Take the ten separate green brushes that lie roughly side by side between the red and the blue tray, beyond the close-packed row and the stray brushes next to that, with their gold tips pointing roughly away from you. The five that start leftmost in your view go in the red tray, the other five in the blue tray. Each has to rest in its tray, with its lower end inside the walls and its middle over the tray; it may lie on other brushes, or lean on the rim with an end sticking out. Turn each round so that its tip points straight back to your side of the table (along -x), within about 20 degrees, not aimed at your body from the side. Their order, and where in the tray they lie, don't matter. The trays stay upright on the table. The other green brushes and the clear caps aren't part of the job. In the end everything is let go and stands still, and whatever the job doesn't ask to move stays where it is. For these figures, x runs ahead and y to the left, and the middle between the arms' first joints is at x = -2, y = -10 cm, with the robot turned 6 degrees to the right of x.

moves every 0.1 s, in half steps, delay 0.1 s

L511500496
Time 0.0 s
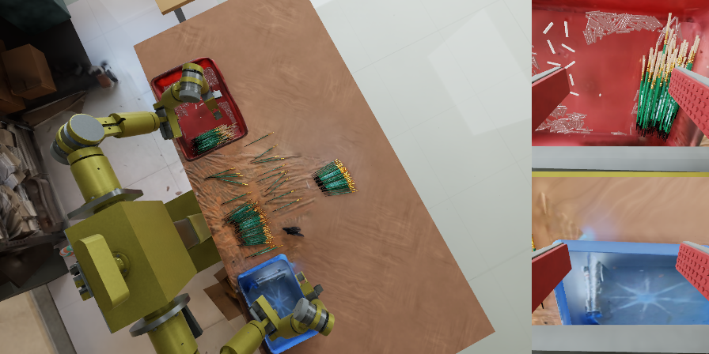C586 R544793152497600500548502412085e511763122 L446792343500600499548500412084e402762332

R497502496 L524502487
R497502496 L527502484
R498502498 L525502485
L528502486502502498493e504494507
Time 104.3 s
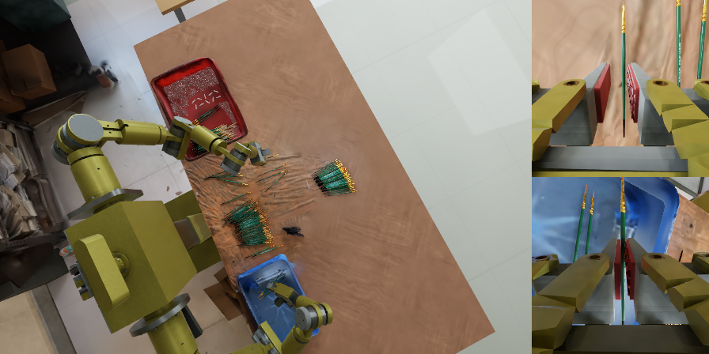C586 R507802147452588495436469570004e514759096 L501814292520598507531500405016e420758314

R501502487491508498496 L502508498
R500502492493508497496 L500508500
R499502494494508499496 L500508500
R499502494494508499496 L502506500
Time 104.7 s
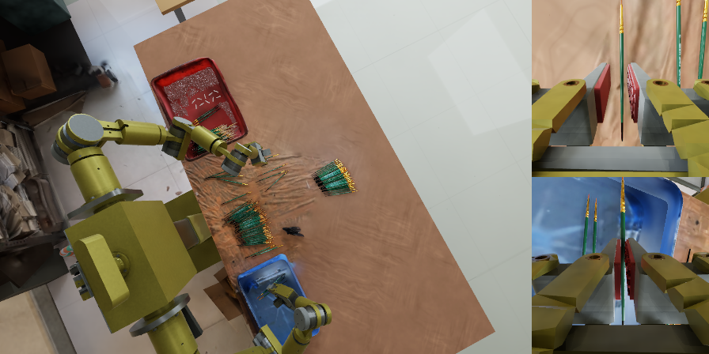C586 R507802145453588494440473576004e515758093 L501816291520598506531500405016e420758313

R499500496496506499496 L502504500
R501500496e506490491 L500504500
R501502496498502500496e506488489 L500504500
R501502494 L500506500
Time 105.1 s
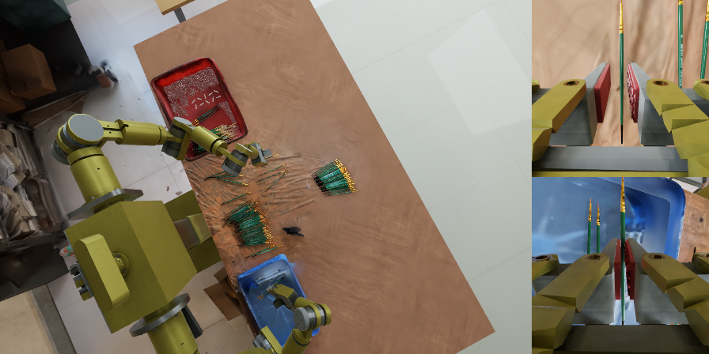C586 R507802144453588493443476579004e515757092 L501817291520598507531500405016e420759313

R499500494498502498496 L498506500
R499500494 L500504500
R499502496498502500496 L500504500
R499502496 L500506500
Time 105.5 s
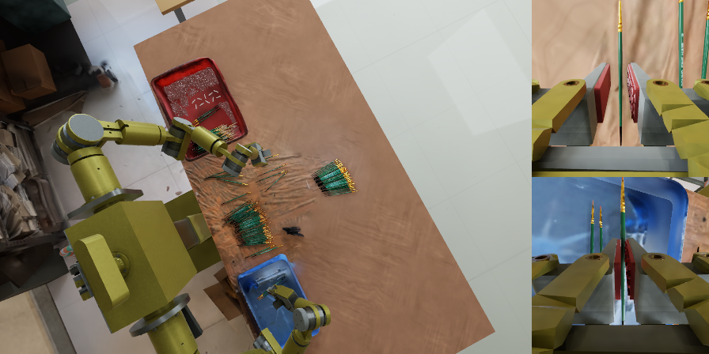C586 R507803143454588492444478580004e515757091 L501818291520598506531500405016e419759313

R499502496498502500496 L500506500
R501502494498502498496 L498504500
R501500494498502498496 L498504500
hold
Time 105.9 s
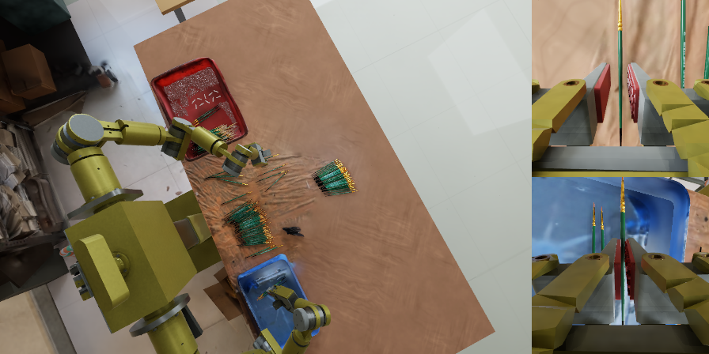C586 R506803142453588492445479581004e515757091 L501818291520598506531500405016e419759313

hold
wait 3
R500512500 L500506500
R500522502 L502510500
R498526500 L500508500
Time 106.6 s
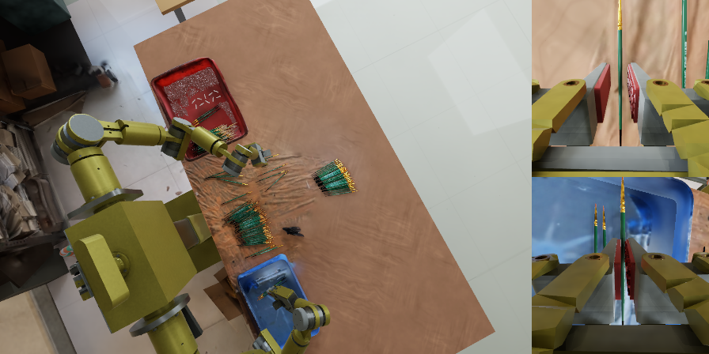C586 R507804142454588491445479581004e515757090 L501819291520598506531500405016e419760313

R498526498 L500506500
R500526498 L500504500
R500526500 L500504500
R498526500 L500504500500500500493
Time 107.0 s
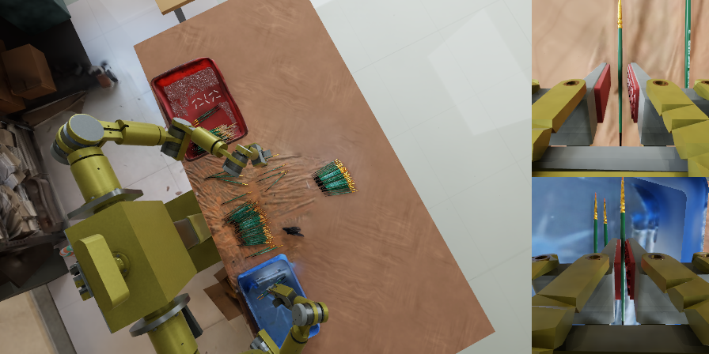C586 R507810142454588491445479581004e513759089 L501821291520598506531500405016e419760313

R498526498 L500502500500500500493
R500520498 L500502500500500500491
R500512500
R500506500500500500514 L500502500500500500494
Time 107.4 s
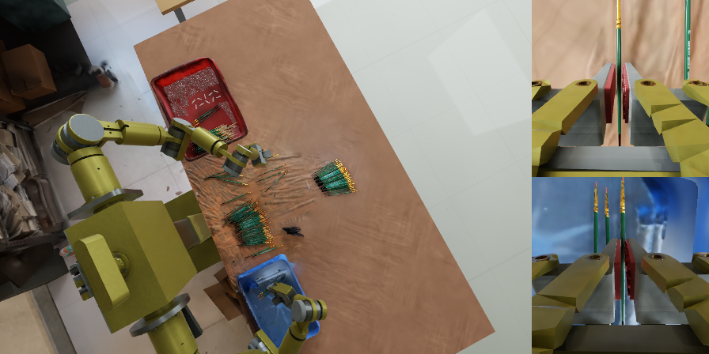C586 R507814142454588491445480581004e511760089 L502821291520598506531500405004e418760313

R500502500500500500514
R500500500500500500513
hold
hold
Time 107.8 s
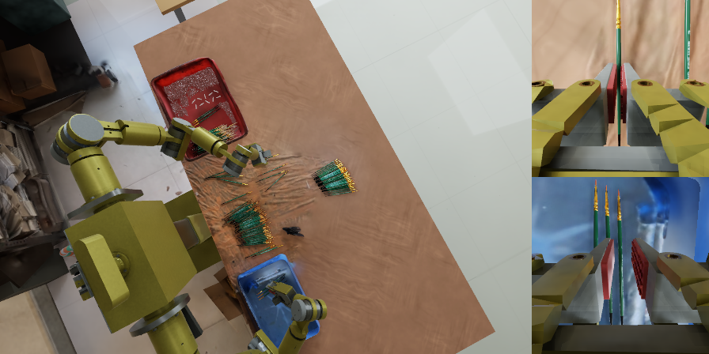C586 R507815142454588491445480581016e511760089 L502821291520598506531500405004e418760313

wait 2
R500496500 L498500500
R500490500 L498498500
R500484500 L500494500
R500480500 L500488500
R500478500 L500478500
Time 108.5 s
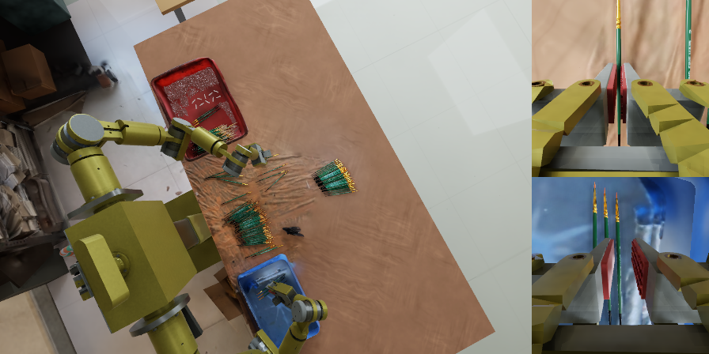C586 R506813142454588491446479581016e512760089 L501821291520598507531500405004e419760313

R500478502 L502472500
R500478502 L502472500
R502478500 L502472500
R502478500 L502470498
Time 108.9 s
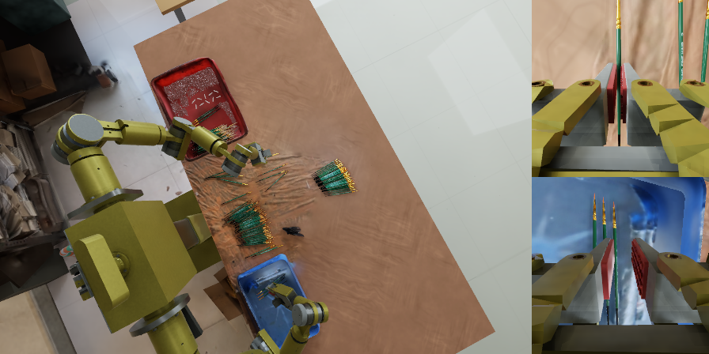C586 R506808142454588491446479581016e513758090 L501815291520598507530501405004e420758313

R500480502 L502470498
R500488502 L502484500
R502496500 L502496500
hold
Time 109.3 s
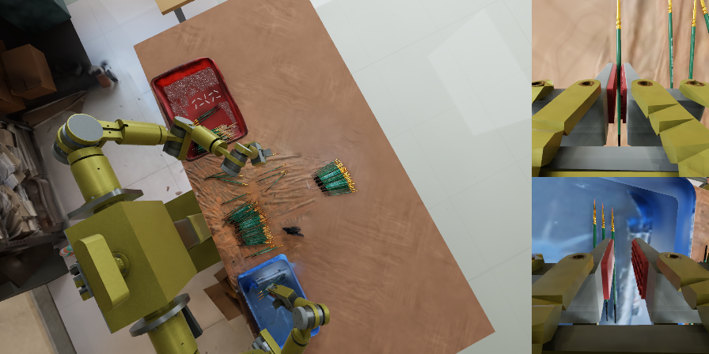C586 R506805142454588492446479581016e514757090 L501811291520598507530501405004e421757313

hold
R500498512504496501500 L495492503500506500497
R501498524509490502500 L489486508500510500497
R502498530515482503500 L488486511500520500497
R502498528521476504500 L489486508500528500497
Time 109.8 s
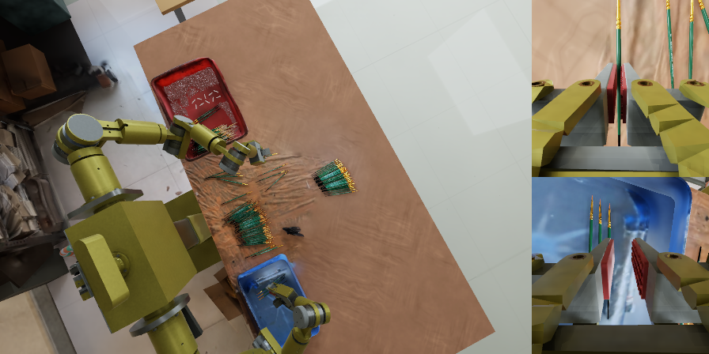C586 R507804145453588493439474575016e515757092 L500809292520598505522500402004e421756316

R502496528523474503500 L488486511500528500497
R502496528523474503500 L488486511500528500497
R504498528521478502500 L488486511500526500497
R504498528518482500500 L488484511500522500497
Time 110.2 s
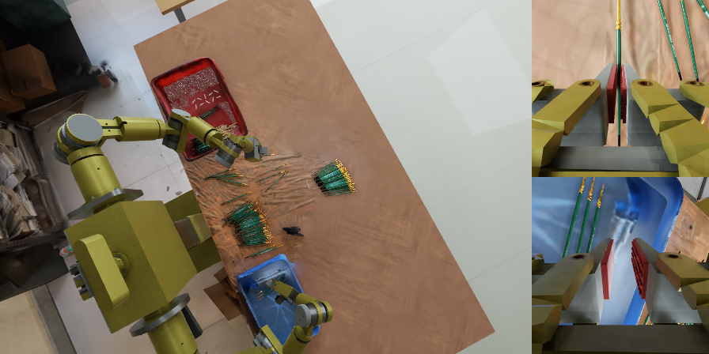C586 R507804151452588498428462558016e515758094 L497807293521598501503500400004e419755321

R502498528516482501500 L487484509500520500497
R502500528516482501500 L489486508500520498497
R502500528518484500500 L490486510500520498497
R501498526516484499500 L488486511500518500497
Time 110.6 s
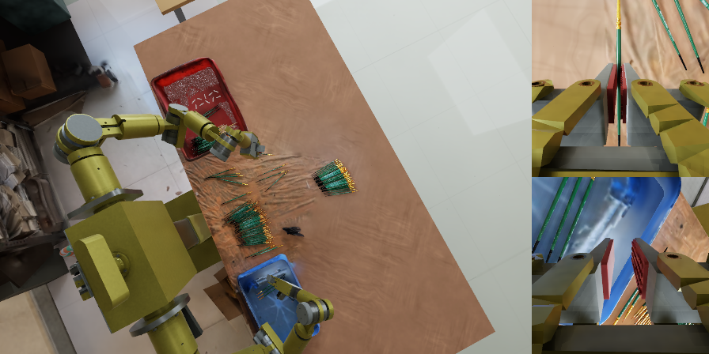C586 R508803158451587504421454540016e516758096 L494803295521598497485500401004e417754326

R504500528516484499500 L488486511500518500497e496498509
R504500530518482498500 L488486511500520500497e494498509
R502500528516482499500 L487486509500520500497
R502500528516484497500 L486488511500520500497
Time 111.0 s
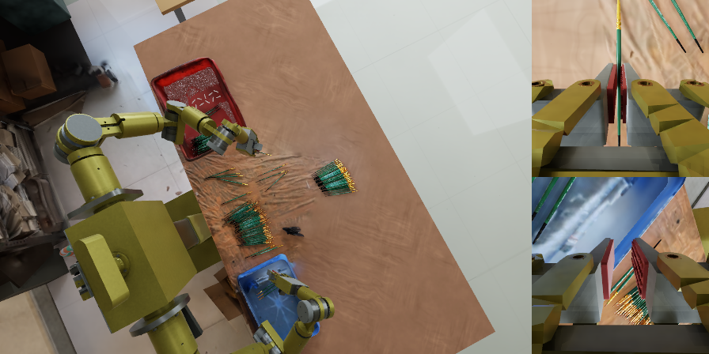C586 R508803164451587509416451523016e516759098 L492800297520598494470500405004e416753329

R502500528517484494500 L486490511500520500497
R501502526515484495500 L486490511500518500497
R501502526515482495500 L484492511500518500497
R502500528515482495500 L484492513502520500497
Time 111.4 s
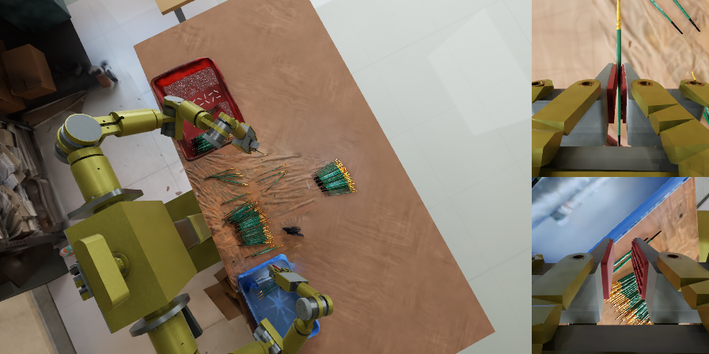C586 R508804169453587513413452508016e515759100 L489798299519598491458500409004e414752333

R504500528515484495500 L484494513502520500497
R504500528515482493500 L484494511500520500497
R501500526515482493500 L484496511500520500497
R502500528515482493500 L484496513500518500497
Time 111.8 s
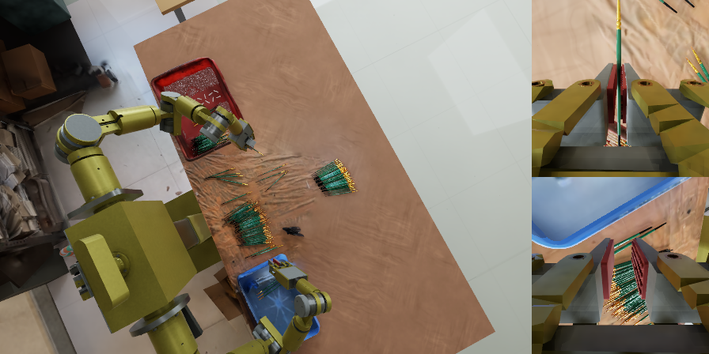C586 R509804175455588517411456491016e515760102 L485797301517598489444500417004e412751337

R504502528513482493500 L482498514500518500497
R502502528513482493500 L482498514500520500497
R502500528513482491500 L482498512500520500497
R502500528513480491500 L482498514500520500497
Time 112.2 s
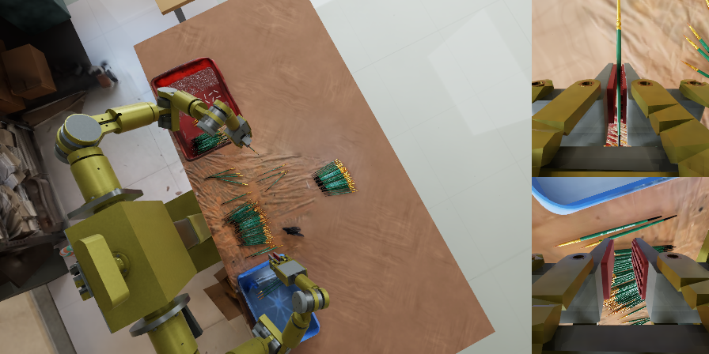C586 R510804181458589520411464472016e516760105 L481797304515598486431500428004e409749341

R502500528513480491500 L482500514500520500497
R502500528513482491500 L484500513500520500497
R501500526513482491500 L484500513500520500497
R503500526511480492500 L482500514500518500497
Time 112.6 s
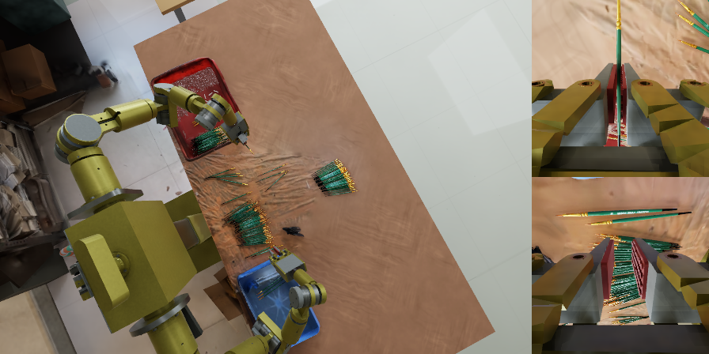C586 R510804187460589522414472458016e516760107 L478797306513598484422500438004e406748344

R504500528511480492500 L482500512500518500497
R502500528511480492500 L482500512500520500497
R502502528510480490500 L482500514500520500497
R504502528510480490500 L484500513500520500497
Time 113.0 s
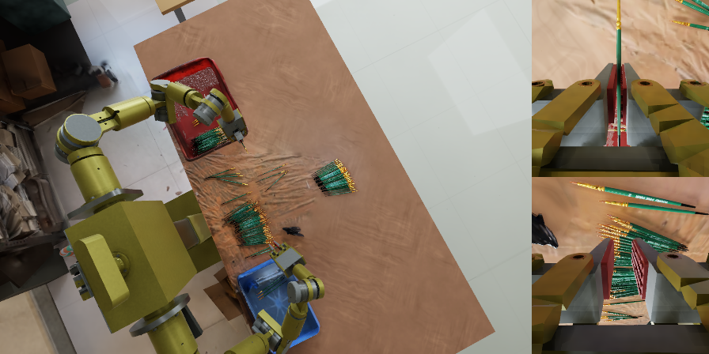C586 R511804193463590524420482443016e517759110 L474797309510598482413500450004e404747347

R502500528510480490500 L484500513500520500497
R502500528510480490500 L482500514500520500497
R502500528508480490500 L482500512500518500497
R504500528508482490500 L482500512500518500497
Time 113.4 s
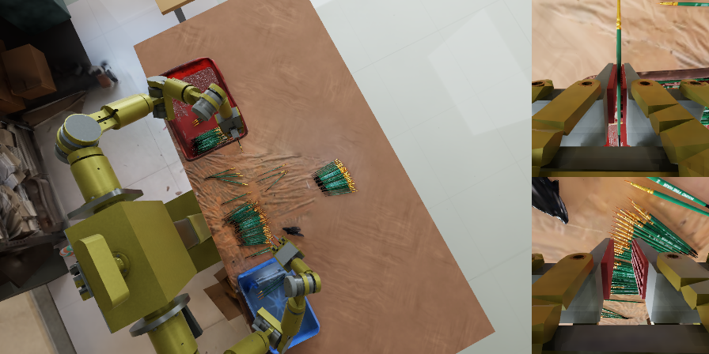C586 R511805199467591525430494429016e518758114 L470797311507598480406500466004e401746350

R504500528508480490500 L482500514502520500497
R501500526508480490500 L484500513502520500497
R502500528508480490500 L484500511500520500497
R502500528508480488500 L482500512500520500497
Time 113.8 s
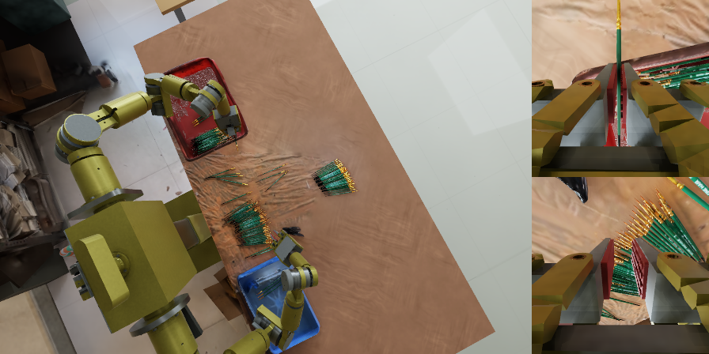C586 R512805205470592526441503419016e519757118 L467796313504598480402501481004e399744352

R504500528508480488500 L482500514500518500497
R504500528508480488500 L482500514500518500497
R502502528508480488500 L482500512500520500497
R501502526508480488500 L482500512500520500497
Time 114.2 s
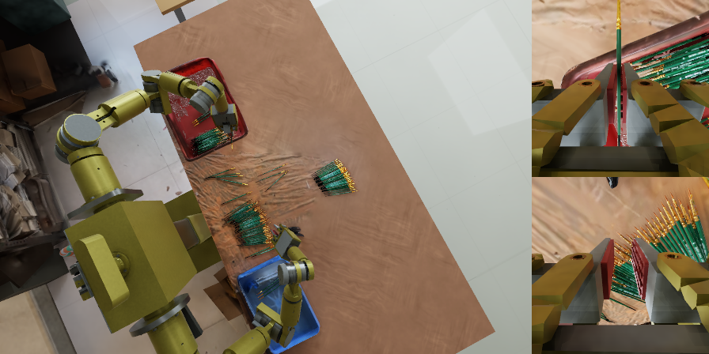C586 R512805211474593527455513412016e519755121 L463797316501598479400501496004e397743354

R503500526505482487500 L484498513500520500497
R504500528505482487500 L484500513500520500497
R502500528505480487500 L482500514500520500497
R502500528505480487500 L482500512500520500497
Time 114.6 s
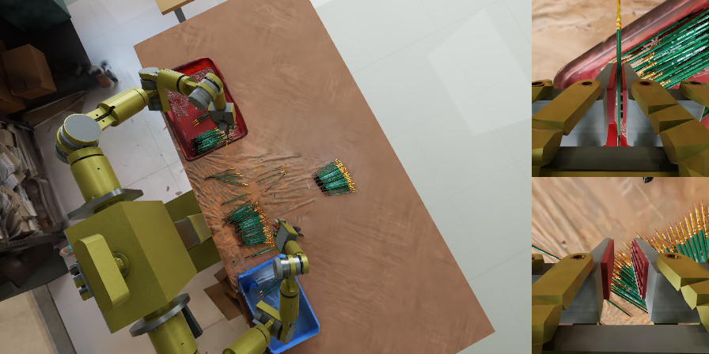C586 R513805216478594528468520408016e520754125 L460796318499598479400501510004e396742356

R502500528505480487500 L482500512500518500497
R501500526505482485500e491506524 L482500514500518500497
R503500526505482485500e487508527 L484500513500520500497
R500500529503480487500 L484500511500520500497
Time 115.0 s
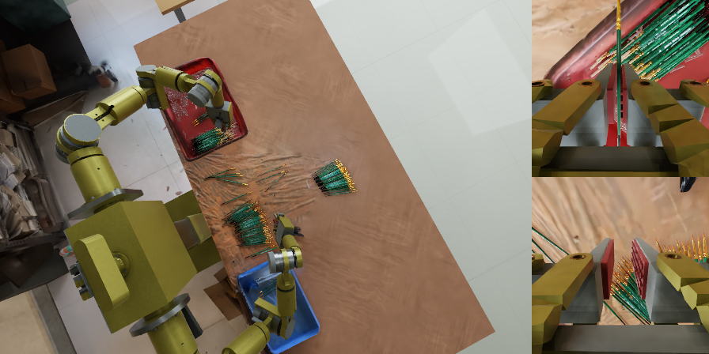C586 R514805222485594529484527405016e519754129 L456796321496598479403501525004e394741357

R502500528503482485500 L482500512502520500497
R502500530503484485500 L482500514502518500497
R502502528501484487500e482510530 L482500512500516500497
R502502528502486489500e476514533 L482500512500514500497
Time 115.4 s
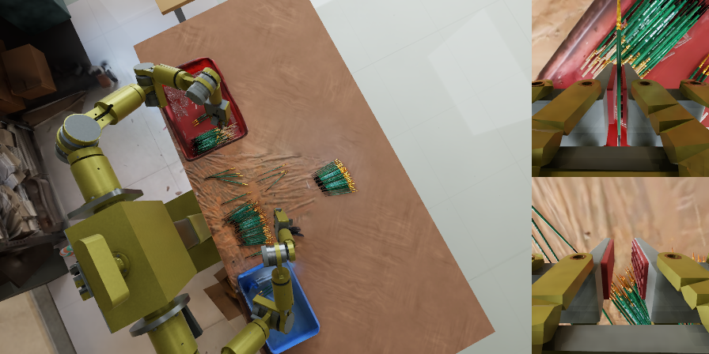C586 R514805228491595530500530405016e518753134 L453796324493598481407501538004e392740359

R498502529502488489500 L482500514500514502497
R502502528501486487500 L484500511500514502497
R502502528501486487500 L484500511500514500497
R503502526500486488500e476510532 L482500512500516500497
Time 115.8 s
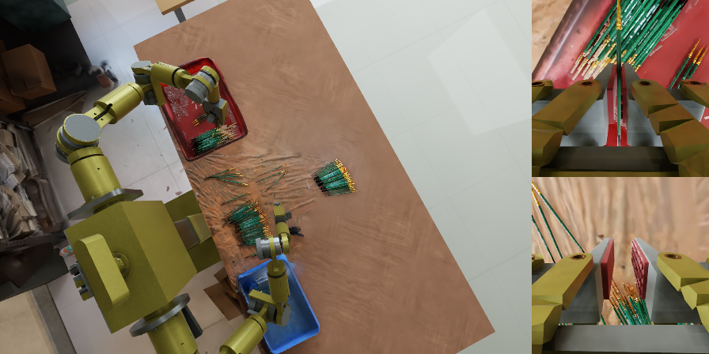C586 R515806235497595530514530406016e515754140 L449796326490598482413500549004e390738360

R503502526500486488500e470514535 L482500512500516500497
R496504531500488490500 L482500512500514500497
R500504529500486488500 L482500514500514500497
R502502528500486488500 L482500514500516500497
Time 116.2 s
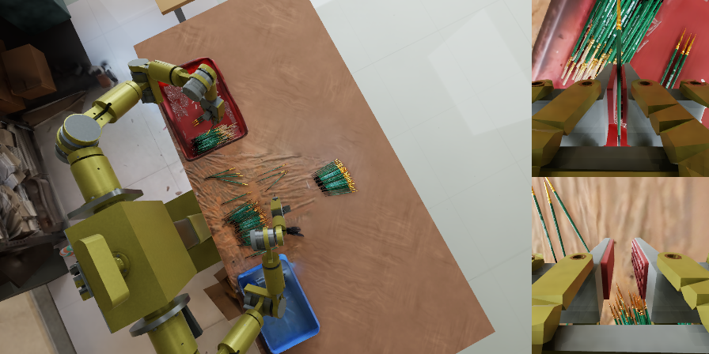C586 R515807240502596530525528407016e511755146 L445796329488598483418500558004e388738362

R501504526500486488500e479504527 L482500512500514500497
R502502528500486488500e473508530 L482500512500514500497
R500504529498488490500 L482500512500516500497
R502504528498488488500 L482500512500514500497
